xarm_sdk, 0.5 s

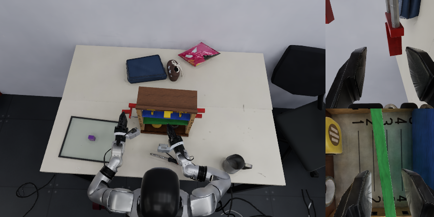R 329 -25 127, 90 43 0, 0 1 100, 36. L 378 189 134, 100 -5 1, 1 0 -100, 44. Camera -18 10 1096, 42 -1 -91, 3 -100 2
right.set_servo_cartesian([329.2, -24.6, 126.8, 90.3, 0.2, 115.4])
right.set_gripper_position(364)
left.set_servo_cartesian([378.2, 188.6, 134.0, -89.7, -0.1, -92.8])
left.set_gripper_position(451)

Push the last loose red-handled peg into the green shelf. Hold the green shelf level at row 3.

right.set_servo_cartesian([361.3, -11.8, 128.6, 90.1, 0.3, 115.2])
right.set_gripper_position(363)
left.set_servo_cartesian([405.4, 184.4, 129.8, -90.3, -0.3, -93.4])
left.set_gripper_position(453)
